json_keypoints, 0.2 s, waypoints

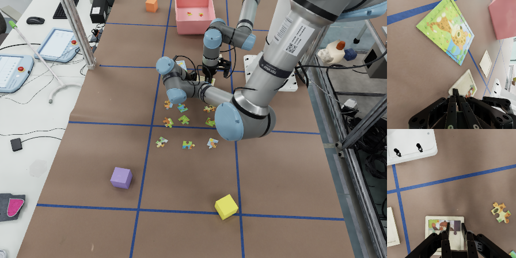R 332 143 19, 0 0 -100, 21 98 -1, 35. L 408 142 19, -40 -42 -82, -56 -59 58, 4. Camera 397 1098 1017, 0 -57 -82, -100 -3 2
{"right": {"points": [332.5, 144.1, 138.7, 326.1, 116.6, 18.9, 337.7, 170.4, 18.5]}, "left": {"points": [455.6, 192.5, 117.2, 401.0, 135.2, 26.3, 414.6, 149.5, 12.3]}}

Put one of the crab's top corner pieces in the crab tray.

{"right": {"points": [335.7, 128.2, 164.4, 329.3, 101.3, 44.5, 340.9, 154.1, 44.3]}, "left": {"points": [455.6, 192.5, 117.2, 400.8, 135.0, 26.4, 414.7, 149.6, 12.2]}}
